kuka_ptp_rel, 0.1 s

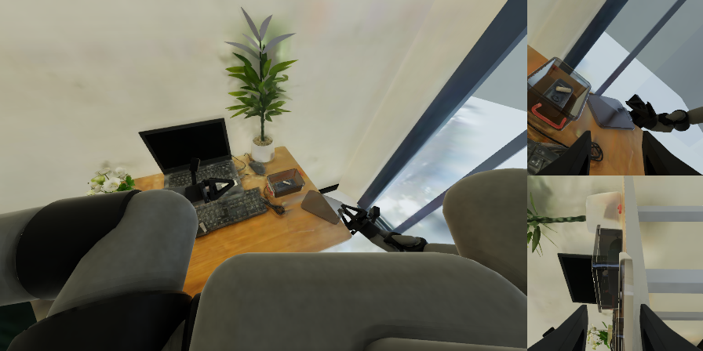R joints -13 72 -62 -86 129 10 -66, 412 -267 11, 79 61 2, 2 1 -100, 34. L joints 1 97 -31 -126 92 -12 -54, 414 170 171, 39 -92 -1, -71 -30 64, 33. Torso joints 558. Base. Camera 64 58 569, 70 0 -72, 0 -100 0

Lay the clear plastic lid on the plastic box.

R: PTP_REL {A1 0.00, A2 0.01, A3 0.00, A4 0.00, A5 0.00, A6 0.00, A7 0.05}
R: GRIP(0.0)
L: GRIP(35.1)
